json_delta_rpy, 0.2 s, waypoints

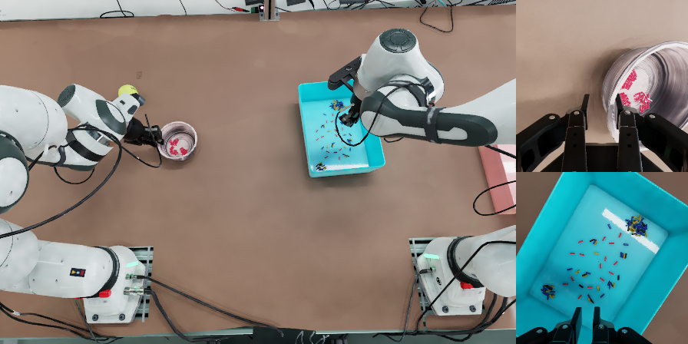R 406 -229 183, 0 0 -100, 56 -83 0, 17. L 414 408 49, 2 -35 -94, 6 -93 35, 30. Camera -20 55 1069, 30 1 -96, -3 -100 -2

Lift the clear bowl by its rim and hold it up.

{"right": {"position": {"x": 0.1, "y": 0.1, "z": 0.0}, "rotation": {"roll": 0.0, "pitch": 0.1, "yaw": 0.0}}, "left": {"position": {"x": -0.6, "y": -2.9, "z": 1.3}, "grip": 0.00}}
